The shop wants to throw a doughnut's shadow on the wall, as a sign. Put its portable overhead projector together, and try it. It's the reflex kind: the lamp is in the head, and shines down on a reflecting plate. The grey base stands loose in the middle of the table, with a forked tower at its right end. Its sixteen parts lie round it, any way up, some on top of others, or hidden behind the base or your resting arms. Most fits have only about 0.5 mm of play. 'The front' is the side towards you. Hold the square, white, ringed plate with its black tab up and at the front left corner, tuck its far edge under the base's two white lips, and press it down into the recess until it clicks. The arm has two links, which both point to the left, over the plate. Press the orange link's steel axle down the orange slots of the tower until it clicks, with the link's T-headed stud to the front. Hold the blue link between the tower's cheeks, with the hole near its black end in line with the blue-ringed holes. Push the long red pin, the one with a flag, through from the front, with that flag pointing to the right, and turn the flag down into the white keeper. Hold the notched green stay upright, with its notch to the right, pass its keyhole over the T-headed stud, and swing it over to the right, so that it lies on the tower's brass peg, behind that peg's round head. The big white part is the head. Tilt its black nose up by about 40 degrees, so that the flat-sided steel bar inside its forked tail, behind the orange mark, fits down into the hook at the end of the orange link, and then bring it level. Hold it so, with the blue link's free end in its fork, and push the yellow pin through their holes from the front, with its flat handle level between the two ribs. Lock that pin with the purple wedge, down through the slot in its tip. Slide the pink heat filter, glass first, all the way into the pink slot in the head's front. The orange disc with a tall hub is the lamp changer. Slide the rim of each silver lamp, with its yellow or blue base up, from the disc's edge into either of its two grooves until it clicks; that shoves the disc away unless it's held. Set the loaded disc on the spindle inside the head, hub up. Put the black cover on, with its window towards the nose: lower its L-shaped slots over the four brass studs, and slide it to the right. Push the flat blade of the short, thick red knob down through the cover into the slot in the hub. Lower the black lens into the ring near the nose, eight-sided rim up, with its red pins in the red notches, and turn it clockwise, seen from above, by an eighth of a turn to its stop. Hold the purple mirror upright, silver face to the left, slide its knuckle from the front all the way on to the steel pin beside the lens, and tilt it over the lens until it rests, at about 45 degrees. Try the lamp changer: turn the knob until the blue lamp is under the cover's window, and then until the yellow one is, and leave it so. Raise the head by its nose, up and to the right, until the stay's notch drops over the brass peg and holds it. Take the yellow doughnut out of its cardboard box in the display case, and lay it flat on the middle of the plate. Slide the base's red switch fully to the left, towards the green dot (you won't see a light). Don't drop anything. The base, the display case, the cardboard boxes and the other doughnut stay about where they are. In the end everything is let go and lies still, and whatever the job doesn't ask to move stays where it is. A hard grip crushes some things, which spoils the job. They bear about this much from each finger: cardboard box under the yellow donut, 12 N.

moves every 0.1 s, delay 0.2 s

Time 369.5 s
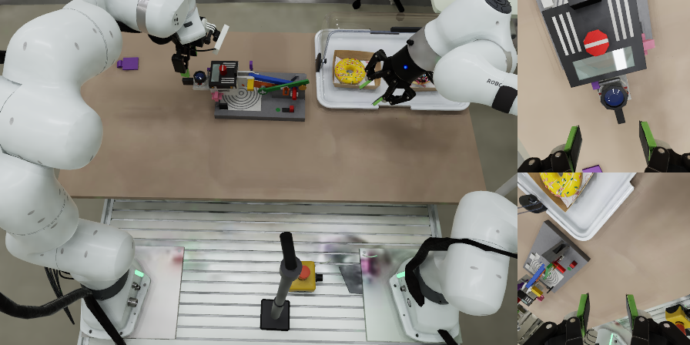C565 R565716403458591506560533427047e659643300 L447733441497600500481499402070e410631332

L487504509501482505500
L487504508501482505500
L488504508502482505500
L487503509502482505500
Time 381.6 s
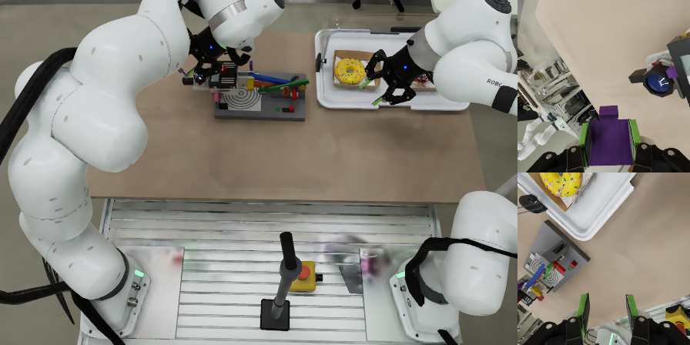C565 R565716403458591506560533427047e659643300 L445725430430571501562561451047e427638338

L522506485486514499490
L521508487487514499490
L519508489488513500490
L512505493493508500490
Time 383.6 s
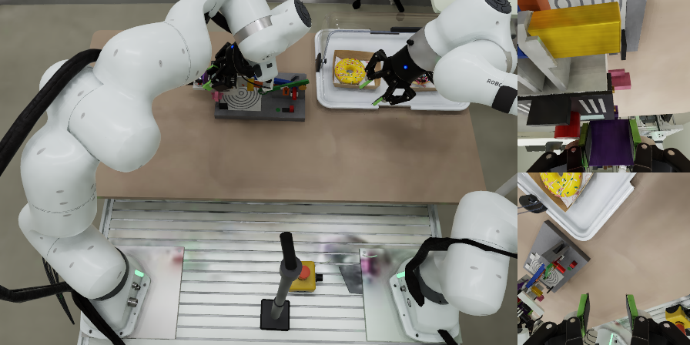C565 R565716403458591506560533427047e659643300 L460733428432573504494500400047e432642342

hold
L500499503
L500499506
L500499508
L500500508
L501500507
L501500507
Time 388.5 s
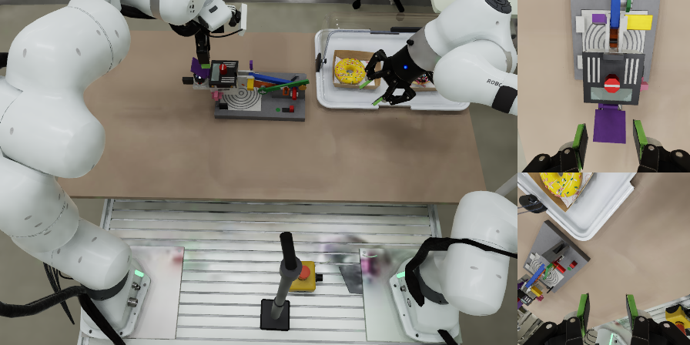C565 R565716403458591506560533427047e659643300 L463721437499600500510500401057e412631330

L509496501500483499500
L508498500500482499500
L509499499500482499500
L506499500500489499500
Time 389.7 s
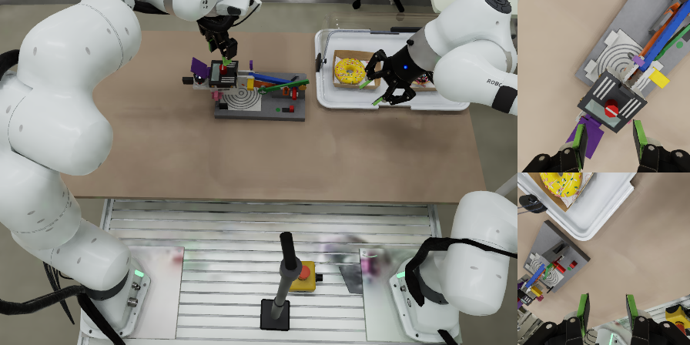C565 R565716403458591506560533427047e659643300 L471719437502600499564498423057e414632332

hold
hold
L500510499499499500477
L500518499499498499477
L500522500500498499480
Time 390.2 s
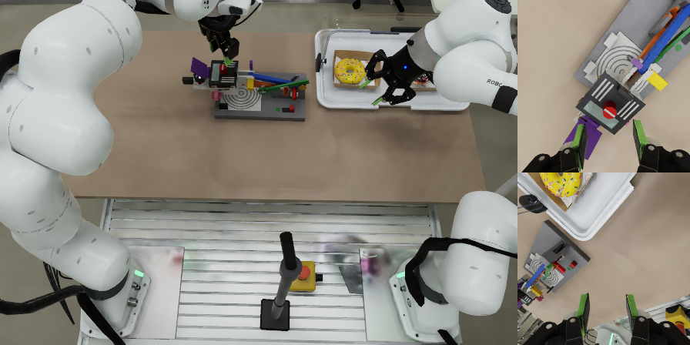C565 R565716403458591506560533427047e659643300 L471720437502600499565498424056e415632332

L500511501500499499489
L500506500
L501506500
L501510500
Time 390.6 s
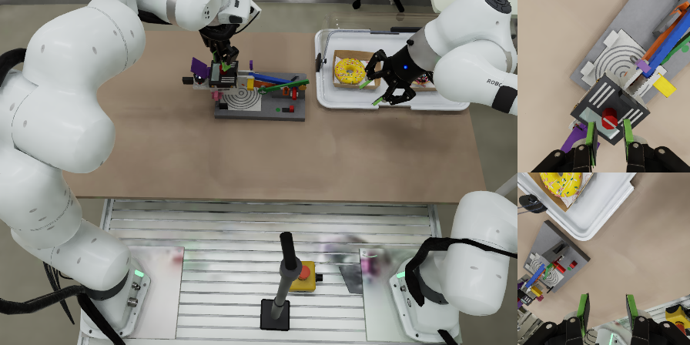C565 R565716403458591506560533427047e659643300 L471726437503600499566497425034e415632333

L502510500
L501507500
L501507500
L501507500
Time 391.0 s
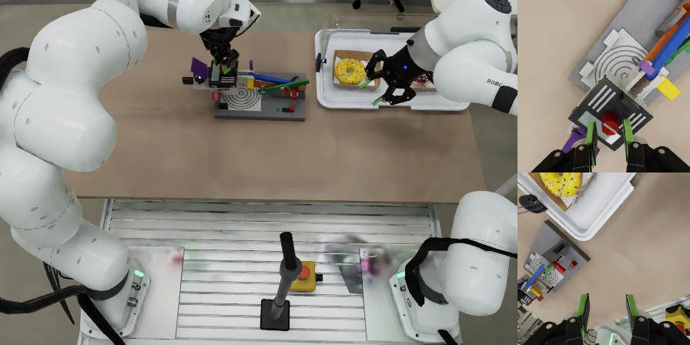C565 R565716403458591506560533427047e659643300 L471730436503600498566497425034e415633334

L501506500
L501503500
hold
hold
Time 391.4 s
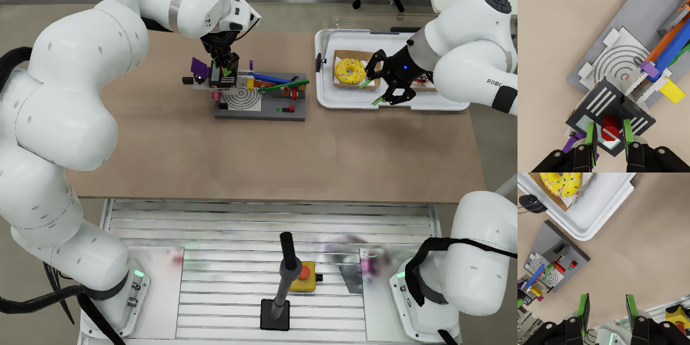C565 R565716403458591506560533427047e659643300 L471732436503600498566497425034e416633334

hold
L501500500500500500466
L501500500500500500466
L501500500500500500468
L500500501500500500478
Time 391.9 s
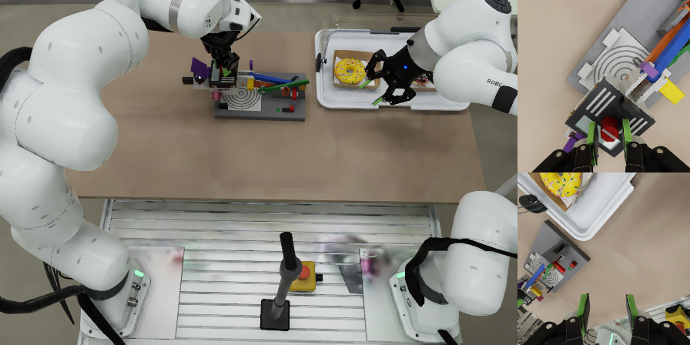C565 R565716403458591506560533427047e659643300 L471732436503600498566497425027e416633334

L500500501500500500480
L500500500500500500480
L500500500501518500480
L500500500502537500490
L500500500502543499490
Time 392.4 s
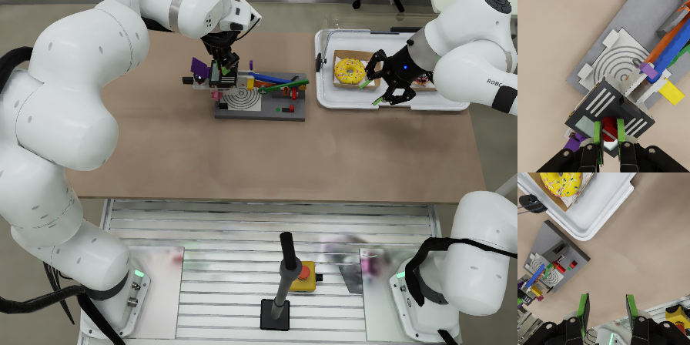C565 R565716403458591506560533427047e659643300 L472732436503600498562497422020e416633335

L500500500501542499490
L500500500501542499490
L500500500501542499490
L500500500501542499490
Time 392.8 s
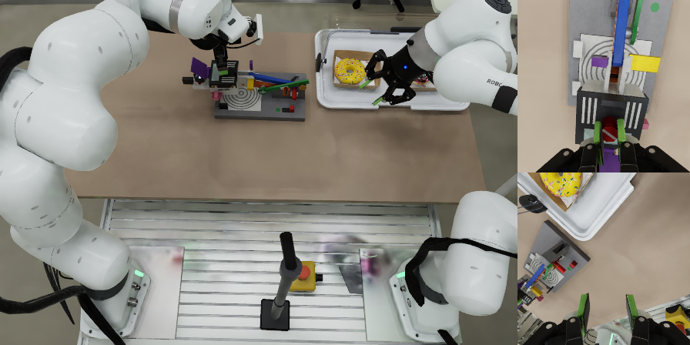C565 R565716403458591506560533427047e659643300 L472732436503600499505498400020e415633335

L500500500501542499490
L500500500502542499490
L500500500502542499490
L500500500501523499490
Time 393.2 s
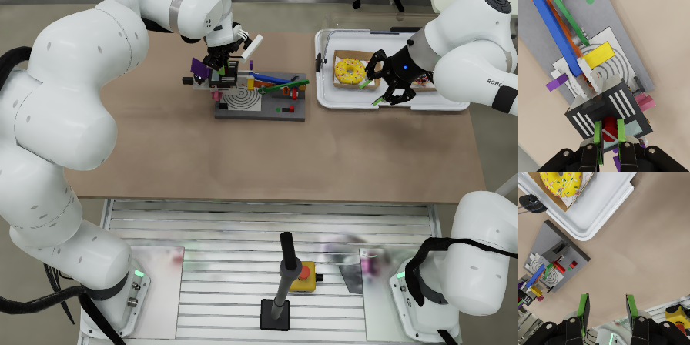C565 R565716403458591506560533427047e659643300 L471732436503600499438501422020e415633335

L500500500500505499490
hold
hold
hold
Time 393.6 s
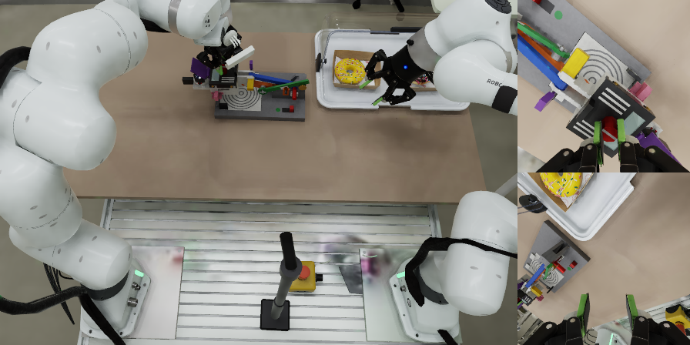C565 R565716403458591506560533427047e659643300 L471732436503600499423502436020e415633335

L500500500499480501490
L500500500499459501490
L500500500499453501490
L500500500499454501490
L500500500499453501490
L500500500499453501490
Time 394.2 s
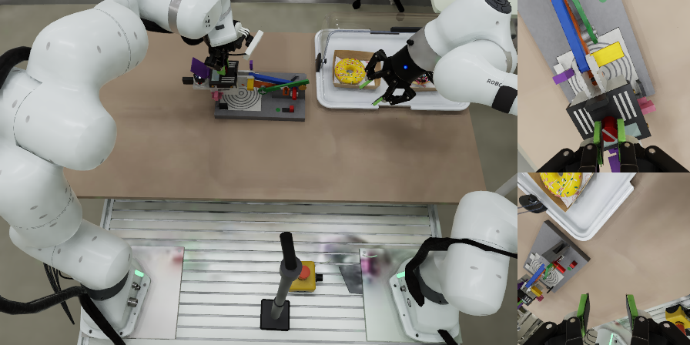C565 R565716403458591506560533427047e659643300 L471732436504600498478499402020e415633335

L500500500498453501490
L500500500498453501490
L500500500498454501490
L500500500499454501490
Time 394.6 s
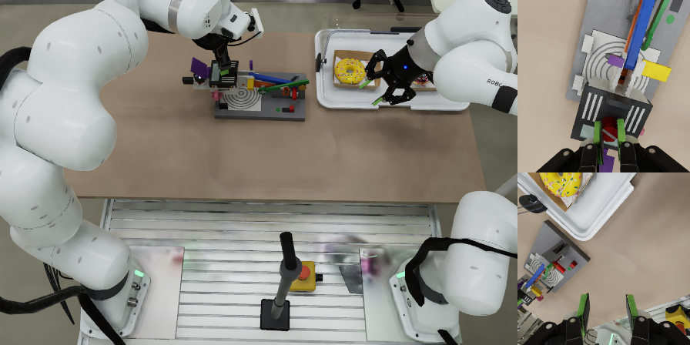C565 R565716403458591506560533427047e659643300 L471732436504600498540497408020e415633334

L500500500499453501490
L500500500498453501490
L500500500498453501490
L500500500498453501490
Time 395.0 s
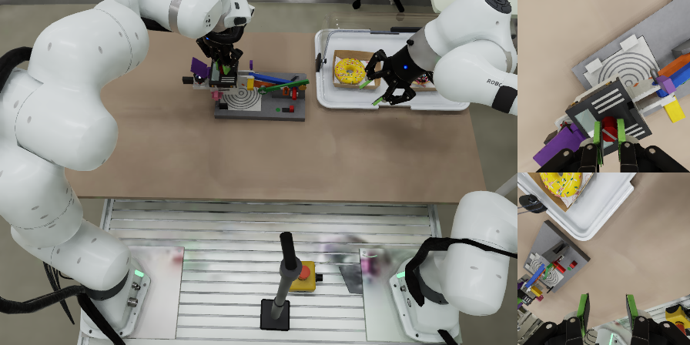C565 R565716403458591506560533427047e659643300 L472732436504600499594496465020e416633334

L500500500499453501490
L500500500498454501490
L499500500498454501490
L499500500498453501490
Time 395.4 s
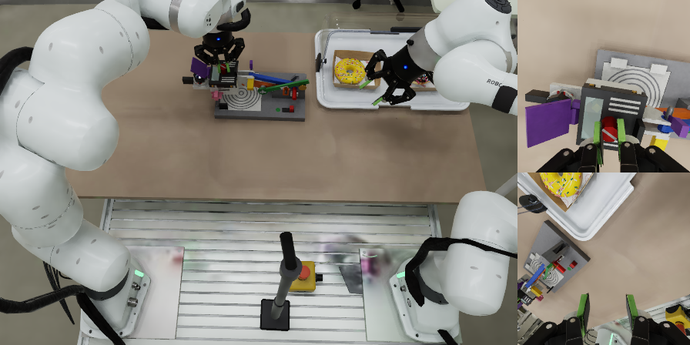C565 R565716403458591506560533427047e659643300 L472732436504600499594497535020e416633335

L500500500499473501490
L500500500500494501490
hold
hold
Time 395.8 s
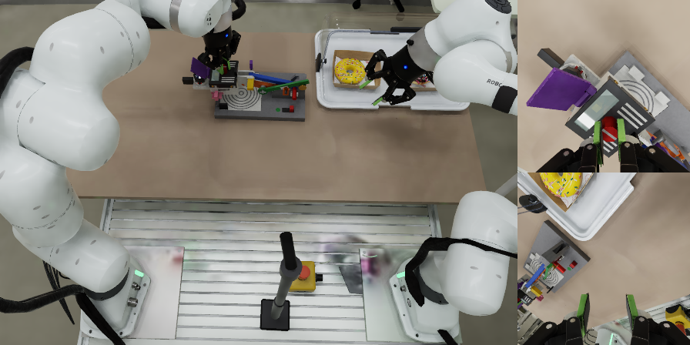C565 R565716403458591506560533427047e659643300 L472732436504600499572498569020e416633335

hold
L499500500500500500514
L499499500500500500512
L499499500500500500512
L500499499500500500506
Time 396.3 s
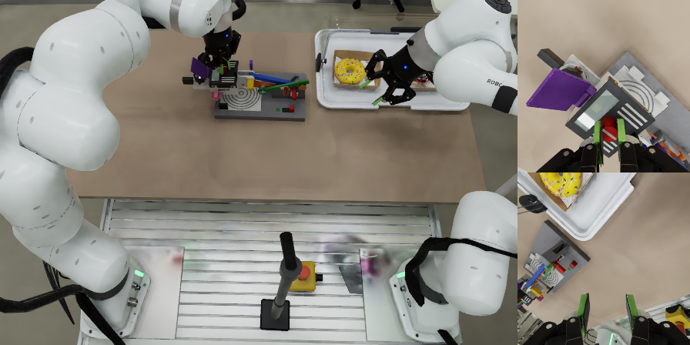C565 R565716403458591506560533427047e659643300 L472732437503600499572498569023e416633335

hold
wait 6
L500493500
L500485500
L498476500500504500500
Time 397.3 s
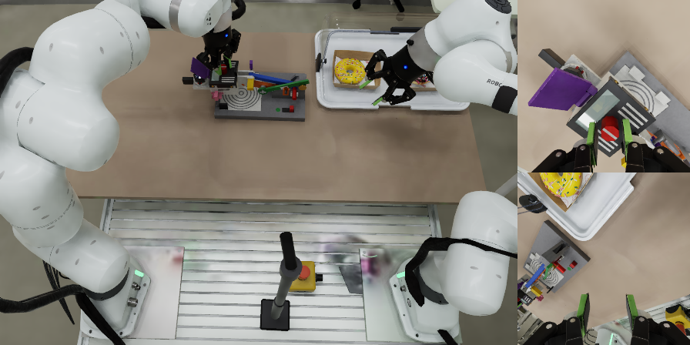C565 R565716403458591506560533427047e659643300 L471731436504600499572498569032e416633334

L496473501500507499500
L491481501500513498500
L487489501500517496500
L485497500500518496500
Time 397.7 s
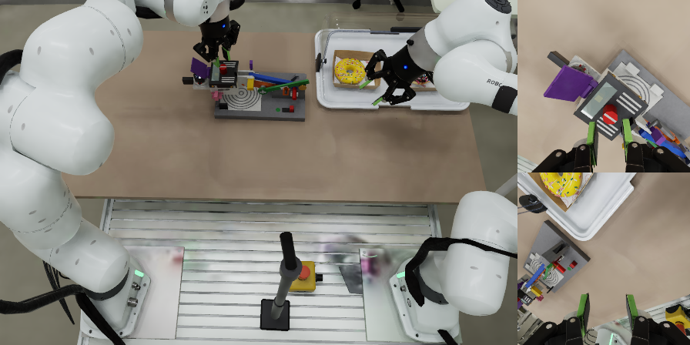C565 R565716403458591506560533427047e659643300 L470722437504600499577497563032e414632332

L484499501501518496500
L484500500502518496500
L483501500502518495500
L482501500502518495500
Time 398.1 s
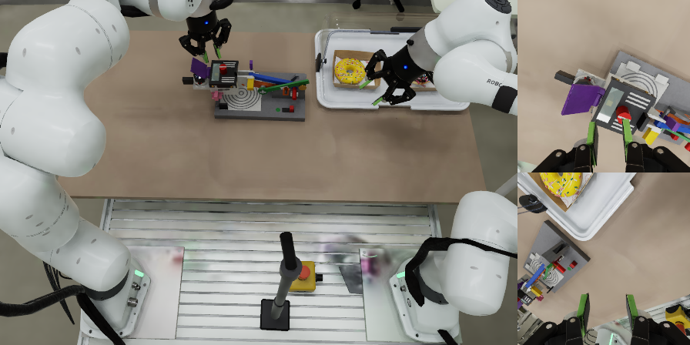C565 R565716403458591506560533427047e659643300 L464720437508600498591493541032e412630330

L483500501502518495500
L485500501502518496500
L484500501502518496500
L484501501503518496500
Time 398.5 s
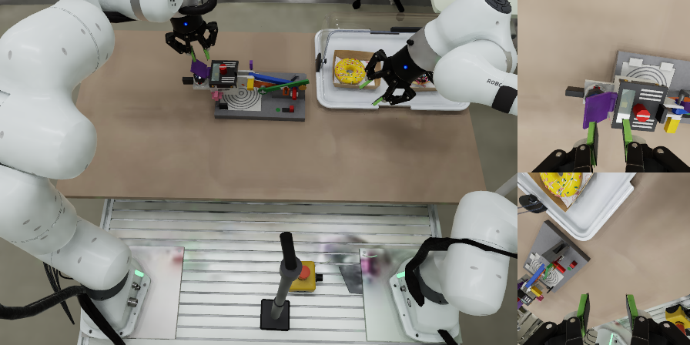C565 R565716403458591506560533427047e659643300 L456720437515599498598486511032e408629327

L483501500503518495500
L483502500504518495500
L484503501504518496500
L484505501504518496500
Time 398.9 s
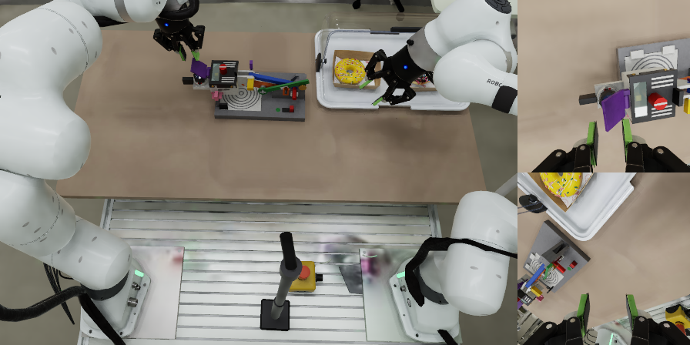C565 R565716403458591506560533427047e659643300 L449721438520598498597480484032e406629326

L486506500504518496500
L486508501504517495500
L487510500504517495500
L490513501505518496500
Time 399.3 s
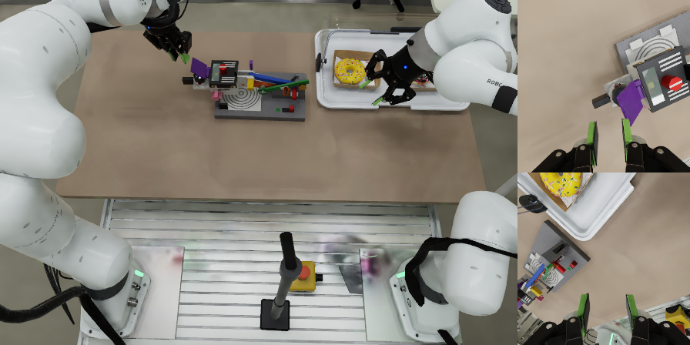C565 R565716403458591506560533427047e659643300 L443723438524597498589477461032e405628325

L491515502505518496500
L496513501505517496500
L496511502506517495500
L499507501506517495500
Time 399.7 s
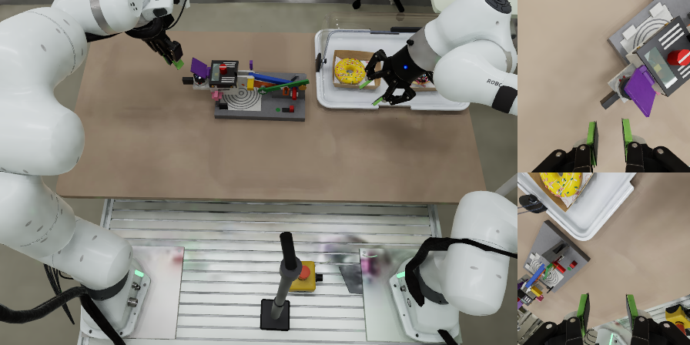C565 R565716403458591506560533427047e659643300 L438729438529596497572476435032e404628326

L500506501506517495500
L501504502506517496500
L501504502507517496500
L501505501507517496500
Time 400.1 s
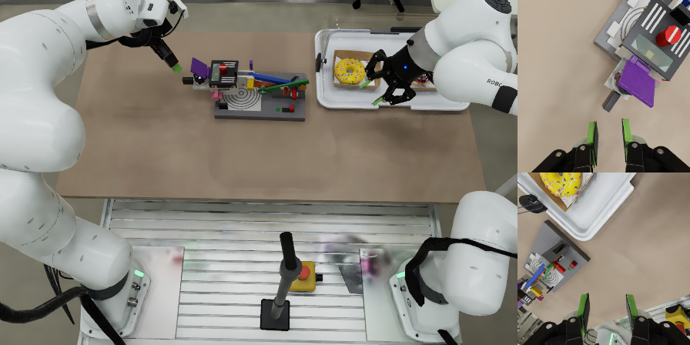C565 R565716403458591506560533427047e659643300 L438731438534594497554478419032e404629327

L501505501507517496500
L501505501507517496500
L501504502507517495500
L501504502507516495500
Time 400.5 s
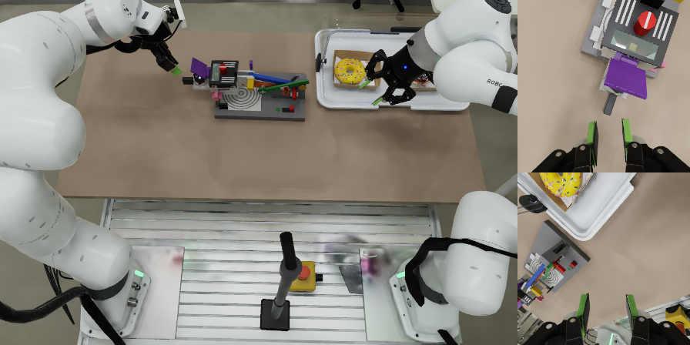C565 R565716403458591506560533427047e659643300 L439733438538592497527486405032e404629328

L501504501507516496500
L502504501508517496500
L502505501508517495500
L500503502504509497500
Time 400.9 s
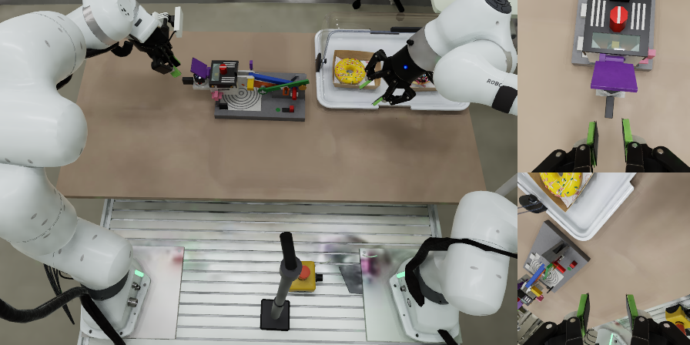C565 R565716403458591506560533427047e659643300 L439734438543590497502495400032e404629329

L500501501
L501498501
hold
hold
